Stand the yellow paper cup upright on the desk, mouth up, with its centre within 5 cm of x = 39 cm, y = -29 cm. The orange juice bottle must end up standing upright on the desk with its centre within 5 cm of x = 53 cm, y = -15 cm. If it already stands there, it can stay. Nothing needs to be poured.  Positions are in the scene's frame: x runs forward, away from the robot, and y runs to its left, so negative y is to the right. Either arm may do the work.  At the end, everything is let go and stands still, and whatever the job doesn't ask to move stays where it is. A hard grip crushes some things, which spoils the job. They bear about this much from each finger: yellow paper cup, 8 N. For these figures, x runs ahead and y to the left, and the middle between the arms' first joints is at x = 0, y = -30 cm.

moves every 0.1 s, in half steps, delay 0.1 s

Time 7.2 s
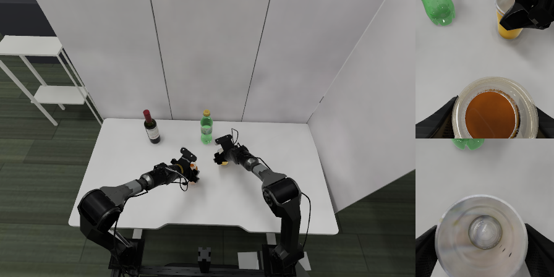C557 R526748391478586547590500543073 L491736365539580547577500436053

R498436505 L500422500
R499414503 L501386502
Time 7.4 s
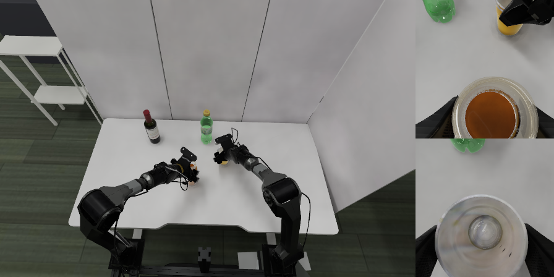C557 R526746391478586547590500543073 L491735364537581545577501436053

R501430502 L505398504506502494490
R503458501 L505430502506502494490
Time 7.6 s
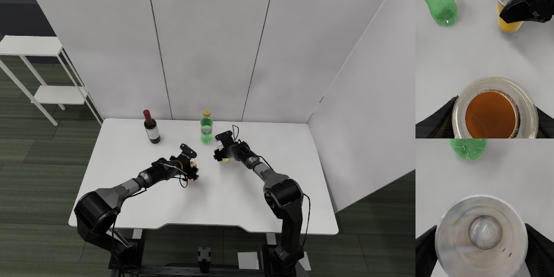C557 R526740392478585547590500543073 L491728365536582545577501436053

R502482499 L504464500504502495490
R502490499 L504476498
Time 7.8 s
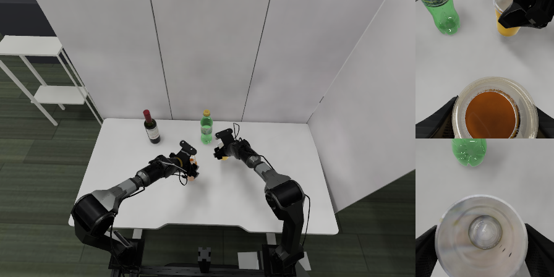C557 R526738392478585548590500543073 L491725365537581545576501436053

R500488500 L504474500504500495490
R501488502 L505472502504500495490
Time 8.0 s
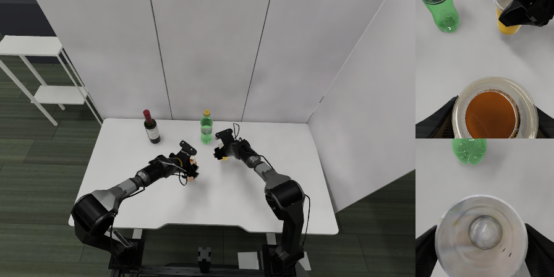C557 R526738392478585547590500543073 L491725365536582545576501435053

R501488502 L505472502506500494490
R501488502 L504472503506500494490
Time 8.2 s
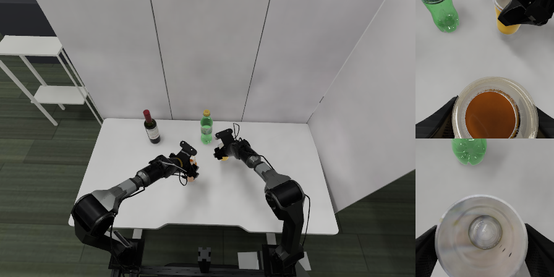C557 R526738392478585547590500543073 L491725365536582544576501435053

R500488500 L505472504506500494490
R500488500 L505472504505500493490
R500490500 L505472504506500494490
R501490502 L505472504506500494490
R501490502 L503472505506500494490
R500490500 L503472505506500494490
R500490500 L503472505506500494490
R501490502 L505472504506500494490
R501490502 L503472505506500494490
R500490500 L503472505506500494490
R500490500 L503472505506500494490
R500490500 L503472505506500494490
R501490502 L505472504506500494490
R501490502 L502474504506500494490
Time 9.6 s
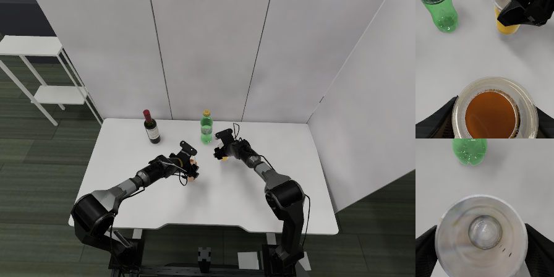C557 R526738392478585547590500543073 L491724365537582544576501435053

R501490502 L502482504
R500490500 L501486502
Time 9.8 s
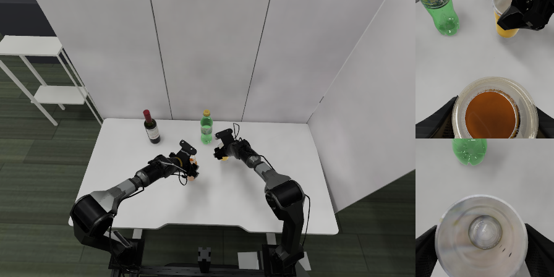C557 R526738392478585547590500543073 L491723365537581545576501435053

R500490500 L504488503
R500492500 L502488504
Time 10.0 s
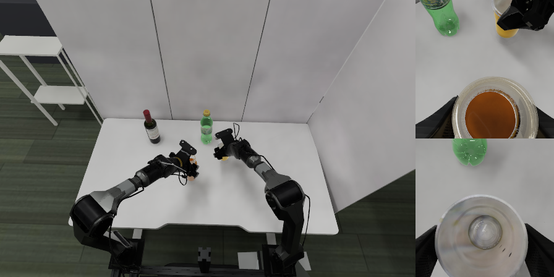C557 R526737392478585547590500543073 L491723365537581545576501435053

R500494500 L501488502
R500494500 L501488502
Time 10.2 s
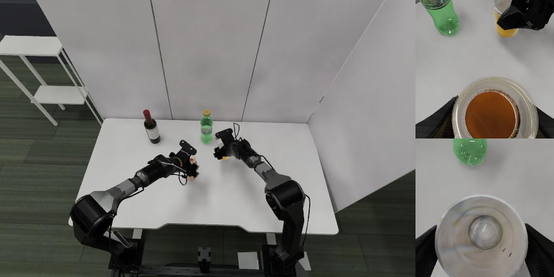C557 R526737392478585548590500543073 L491723365537581545576501435053

R500494500 L502488504
R500496500 L502490504
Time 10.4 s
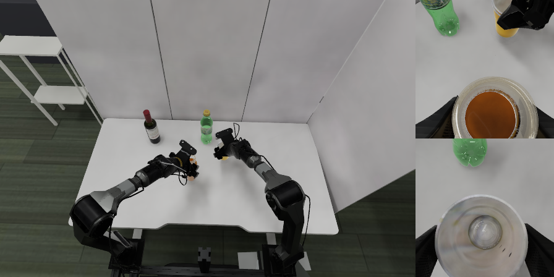C557 R526737392478585548590500543073 L491723365537581545576501435053

R500496500 L501490502
R500496500 L490484528503492496490
R500496500 L479478553503486496490
L470476574501480497490
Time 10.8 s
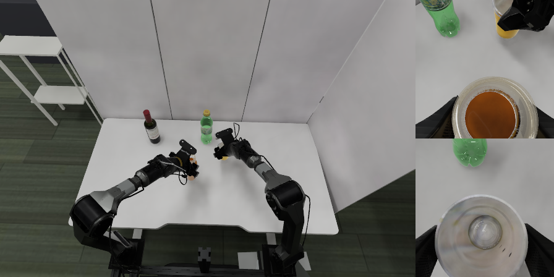C557 R526737392478585548590500543073 L491722366537580546577501436053

L463482582500480500490
L465488574500482500490
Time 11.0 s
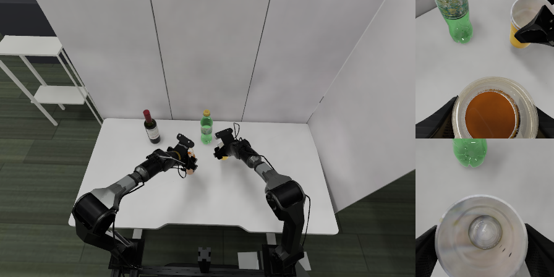C557 R526736392478585548590500543073 L488720373535580549581501441053

R491500496500498500500 L465490574499482498490
R481498490500496500500 L464490577499482498490
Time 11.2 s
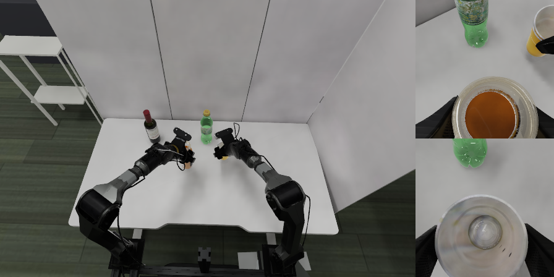C557 R526736392477585548590500543073 L485719380532580551584501446053

R474498487500494500500 L466488576499482498490
R467498482500492500500 L464490577500484500490
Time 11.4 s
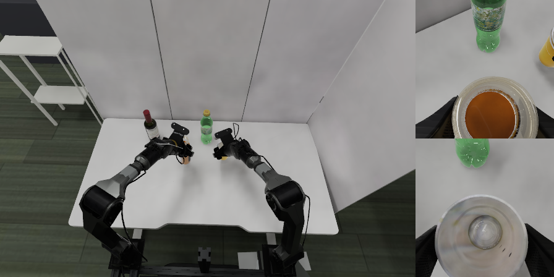C557 R524736391477585548590500544073 L482719386530580552587501450053

R463498479500490500500 L463494577500484500490
R462498480500490500500 L463496575500484500490
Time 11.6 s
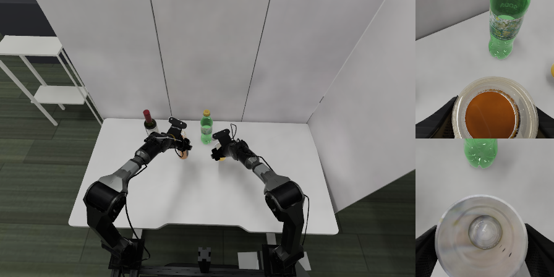C557 R522736390476585547589499546073 L479718393527580554589501454053

R458500477499490498500 L463502575499486498490
R453500476499488498500 L462506576499486498490
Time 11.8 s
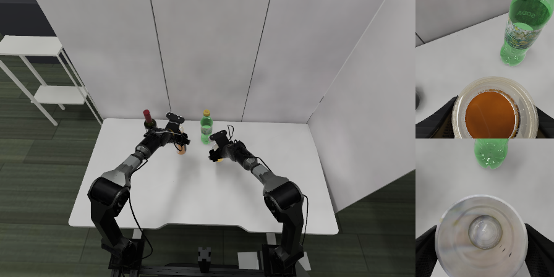C557 R518736388474585547587499549073 L476719399524580555591501458053

R453502476500488500500 L464508572500486500490
R450508475500488500500 L469526565500488500490
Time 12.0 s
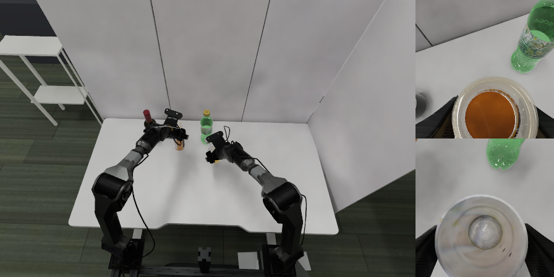C557 R514735386473585546585499552073 L473720405522580555592501462053

R449514473499486498500 L472544557500490500490
R456514478499488498500 L478544544502492499490
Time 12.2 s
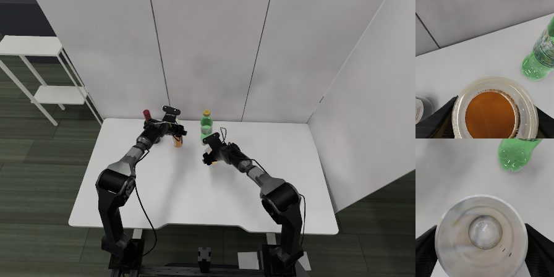C557 R511735384471584545583499555073 L471723410520581555594501465053

R461530483499490498500 L487548530504494498490
R467540486500492500500 L494542519505498497490
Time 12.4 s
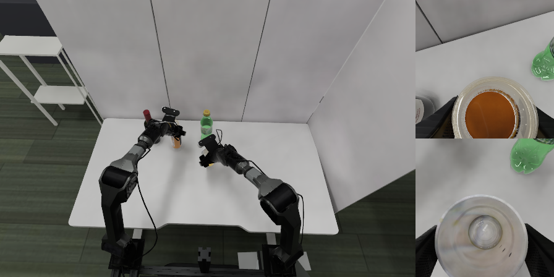C557 R507736382470585544581499558073 L469728413519582554594501466053

R475538491 L498528513505498497490
R483542493 L498532505
